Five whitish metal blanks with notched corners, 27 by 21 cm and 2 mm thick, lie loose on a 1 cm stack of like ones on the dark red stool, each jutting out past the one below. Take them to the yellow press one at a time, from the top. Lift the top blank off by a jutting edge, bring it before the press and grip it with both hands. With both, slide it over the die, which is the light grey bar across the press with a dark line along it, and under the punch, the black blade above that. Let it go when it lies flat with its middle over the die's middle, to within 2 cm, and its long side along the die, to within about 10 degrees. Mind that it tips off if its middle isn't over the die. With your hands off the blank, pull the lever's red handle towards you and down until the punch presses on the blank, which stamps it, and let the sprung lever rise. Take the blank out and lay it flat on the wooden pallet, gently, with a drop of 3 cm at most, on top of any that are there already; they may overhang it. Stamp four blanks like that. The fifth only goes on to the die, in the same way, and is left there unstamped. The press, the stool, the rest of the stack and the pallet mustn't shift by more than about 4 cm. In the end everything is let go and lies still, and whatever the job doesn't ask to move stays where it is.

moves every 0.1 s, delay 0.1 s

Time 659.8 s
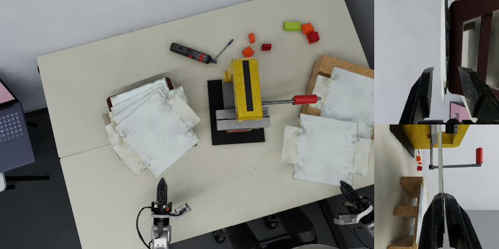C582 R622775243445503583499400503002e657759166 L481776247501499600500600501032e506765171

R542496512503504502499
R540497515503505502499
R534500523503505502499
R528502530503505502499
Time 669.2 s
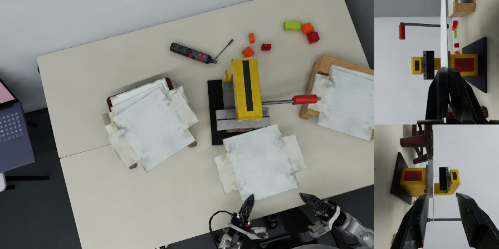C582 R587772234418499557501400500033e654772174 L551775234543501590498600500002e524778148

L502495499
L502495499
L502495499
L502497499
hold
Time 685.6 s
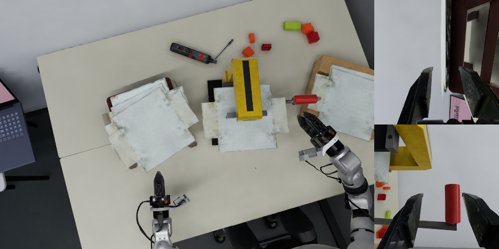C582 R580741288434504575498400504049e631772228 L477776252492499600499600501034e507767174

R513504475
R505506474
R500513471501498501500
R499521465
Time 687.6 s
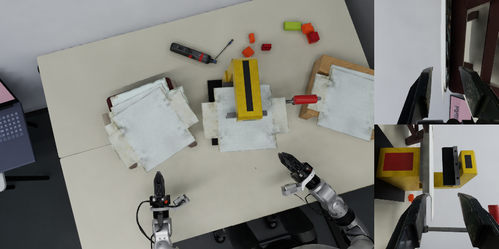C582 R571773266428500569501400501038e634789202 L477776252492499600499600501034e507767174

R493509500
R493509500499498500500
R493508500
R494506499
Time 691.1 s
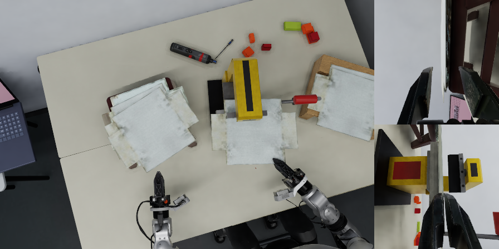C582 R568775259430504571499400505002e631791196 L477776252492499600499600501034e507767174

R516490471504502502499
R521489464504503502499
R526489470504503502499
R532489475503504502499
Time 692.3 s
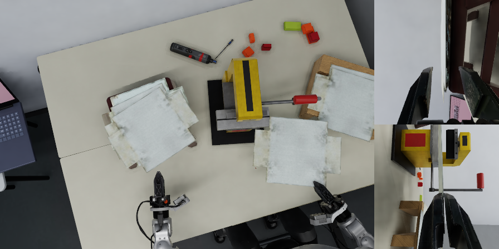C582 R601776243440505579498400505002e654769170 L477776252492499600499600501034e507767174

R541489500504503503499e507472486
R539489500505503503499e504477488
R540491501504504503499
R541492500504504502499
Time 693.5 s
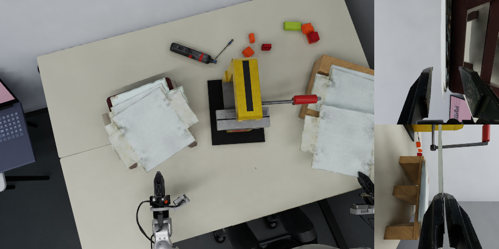C582 R636779253449502586500400502002e661758175 L477776252492499600499600501034e507767174

R517510534501506501499
R514509534501506501499
R513506523501505500499
R511504519501505500499
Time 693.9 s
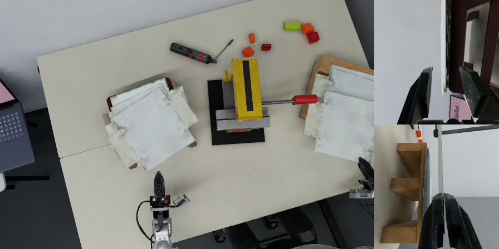C582 R639784263453502588501400503002e661763184 L477776252492499600499600501034e507767174

R509501518502504500499
R509498520503503501499
R510498516503503500499
R509497513502503500499
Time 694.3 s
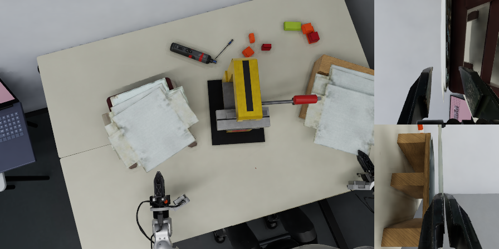C582 R640787269455503589501400504002e661766189 L477776252492499600499600501034e507767174

R507495511503502500499
R506493511503502500499
R507493510504502500499
R507493510504502500499
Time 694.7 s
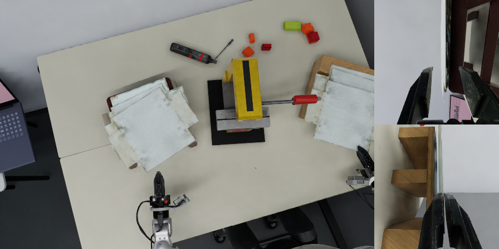C582 R640788272456504590500400505002e660767192 L477776252492499600499600501034e507767174

R507493509504502501499
R507492506504502501499
R506491504504502501499
R506490503504502500499
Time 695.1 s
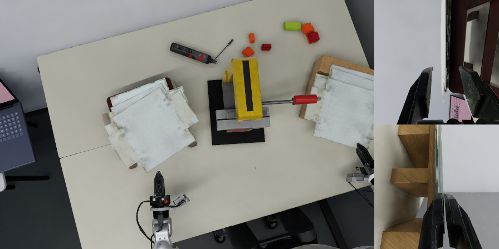C582 R641789274456503590501400504002e659768193 L477776252492499600499600501034e507767174

R506490503503502500499
R506490503503502500499
R506490503503502500499
R505490502503502500499
R504491502503501501499
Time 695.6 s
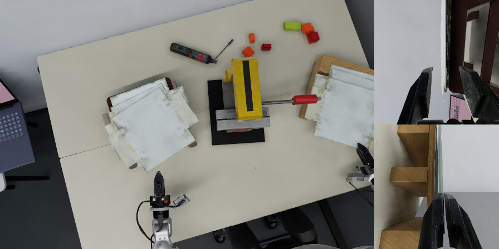C582 R642788274458503591500400503002e659768193 L477776252492499600499600501034e507767174

R501493501
R500496501
R500498501
hold
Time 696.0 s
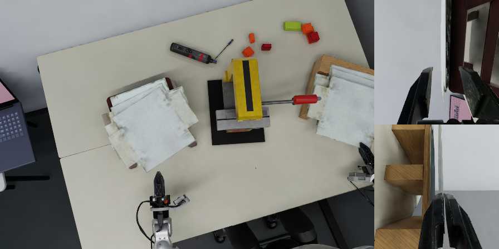C582 R642787274458501591501400502002e659768194 L477776252492499600499600501034e507767174

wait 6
R501506501
R502511502
R503514503
R502516503
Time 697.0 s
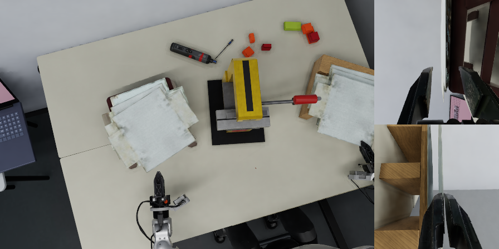C582 R643788276458499591501400500002e659768196 L477776252492499600499600501034e507767175

R502512506 L499500509
R502509508 L498499519
R502507508 L497503524499500499493
R502507507 L499510523497501499493
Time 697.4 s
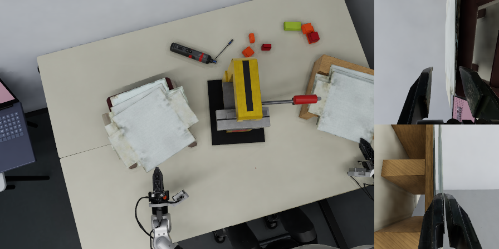C582 R644789279458499591502400499002e657770199 L476773258491496600498600504031e507766180

R502508505 L500512516497500499492
R501508503 L501512510497500499495
R501508500497500498524 L502510505497501500474
R500508499497500498524 L503507503498501500476
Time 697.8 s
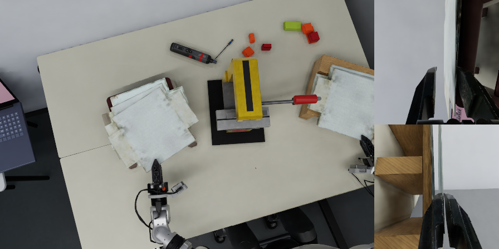C582 R644788281458496590503400497008e657770202 L475775262490498600499600502011e507764187

R499511499496500498516 L504505501499501500490
R499517498493500497500 L504499502
R499518498493500497500 L503499503
R499517498493500497500 L503499503
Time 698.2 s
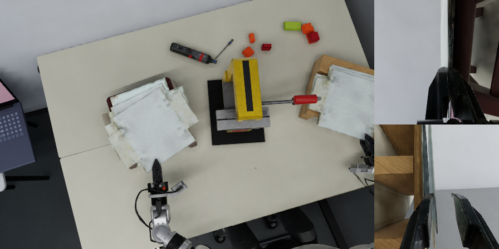C582 R644786281458494590504400495023e657770202 L476777262490499600498600501002e508763188

R499516497494500498500 L503499502
R505516484494500498508 L503495502
R511515471494500498508 L503491501
R501509464495497498509 L506485495501502499499
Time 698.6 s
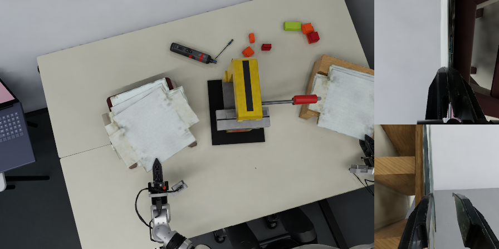C582 R646791276458502591501400502030e658769199 L476776263491500600499600500002e507764186

R485490468501494500500 L508479488
R478483478504493501500 L507477488502502500499
R473485481503493501500 L512478483503503501499
R470487482502493501500 L516481475504503501499
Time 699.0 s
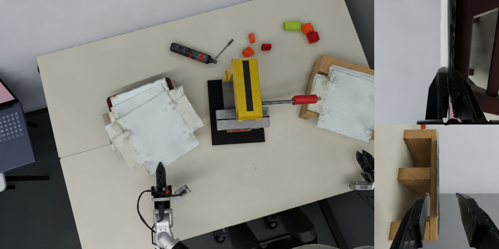C582 R641789267452502588501400502034e661766189 L480775258494503600500600497002e507767176

R466488479501492501500 L519480470505504501499
R465488479501492501500 L520478471505504501499
R464488478501491500500 L521479471505505501499
R465489478501491500500 L520478470505504501499
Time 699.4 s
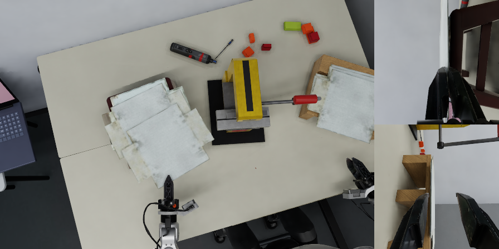C582 R629785260443501582501400502034e661764184 L488774246499503600501600497002e508767163

R464489477501491500500 L520478471505504502499
R464490477501492500500 L520477470506504502499
R465490477501492500500 L519478471506504502499
R465490476500491500500 L521479471507504501499
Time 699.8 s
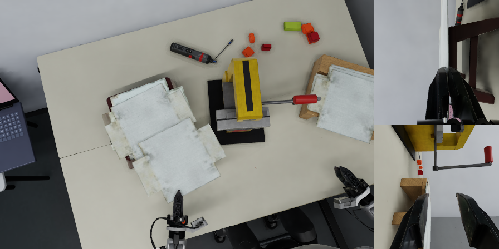C582 R617781253435499576501400500034e661763180 L496773235505505600500600495002e512765151

R463492475500491500500 L522479472507504501499
R463493475499491500500 L522481473507504500499
R464493475499491500500 L526484478506504501499
R463492474499491500500 L530487483505504501499
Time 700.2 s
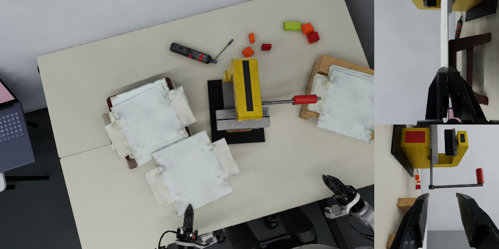C582 R605777246428499569501400499034e660764178 L504770226510502599501600498002e517764142

R464492474499491501500 L533490486504504502499
R463492473499491501500 L534495493503503501499
R463492473499491500500 L534498500503502501499
R463491474499491501500 L534500504
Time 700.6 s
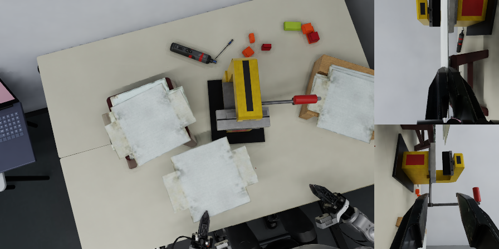C582 R593775239421500562501400501034e659767177 L517769223516499599500600501002e523765137

R475494481499494501500 L537503507501501500499
R488498488499497501500 L537504510501501500499
R496501493 L536504512501502500499
R497500495e495505493 L537505512
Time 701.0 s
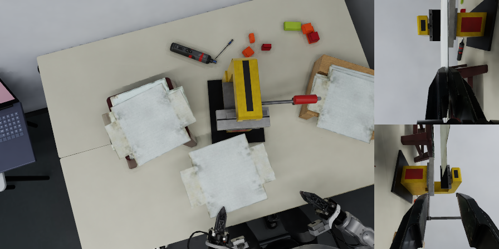C582 R587773235419500558501400500034e657770177 L530770227519498598499600502002e528771137

R497499496e494506493 L537506512500501500499
R498499495 L535505511
R498500496 L525503507500502500499
R499499498 L521503505
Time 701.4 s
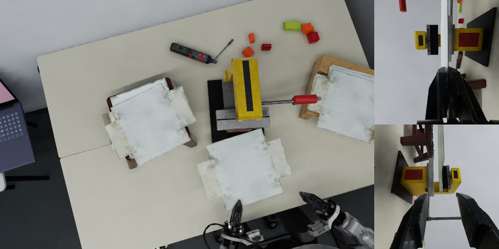C582 R587773235419499558501400501034e656771176 L542772231521499598499600501002e532778141

L519502504
L520501505
L517499504502501499499
L514499503
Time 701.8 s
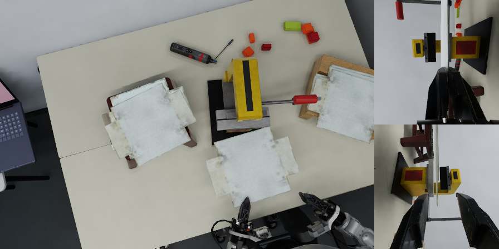C582 R587773234418499558502400501034e656771176 L547774233522501597498600500002e535781143

Re495505495 L512498502e514508504
Re495505495 L511498502e515508503
L511497501
R500503500 L512498501
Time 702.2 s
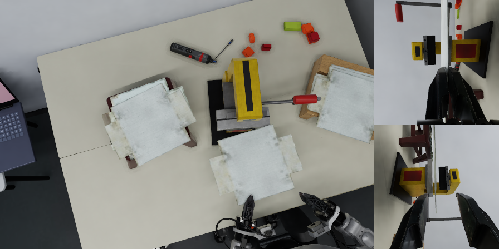C582 R587772234418499557502400500034e655772175 L550775234522501598498600499002e538784145

R501502500 L511497501
L508495500503501499499
L505495499502501499499
L504495499
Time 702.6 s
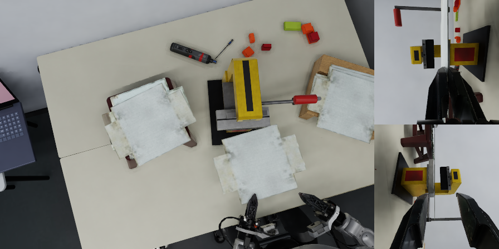C582 R587773234418499558502400501034e655772175 L552775234523501597498600499002e539785145

L503495499502501498499
L503494499503501498499
L503495499503501498499
L503497499
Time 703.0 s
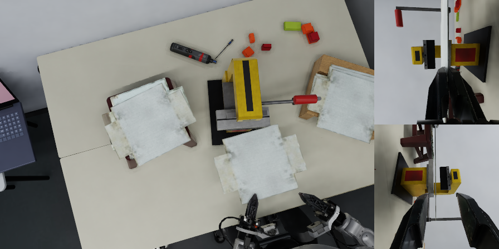C582 R587773234418499558502400501034e655772174 L552774234523499597498600501002e539785145

L502499499
hold
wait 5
R491501508
R483502516
